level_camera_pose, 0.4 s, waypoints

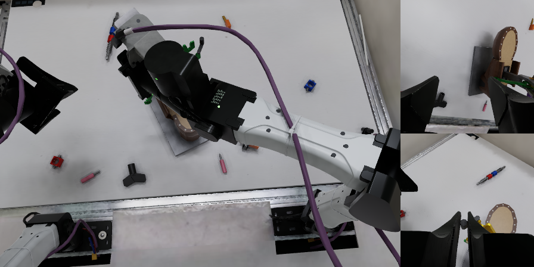R -150 516 327, -72 23 66, 68 1 74, 9. L -308 580 285, 7 71 70, 69 -54 48, 71. Camera 804, -1 94 33, 100 1 0
R463629332428523566568501574009 L423645321507571570569446548071

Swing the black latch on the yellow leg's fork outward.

R461628333437522575577502564007 L423645321507571570569446548072
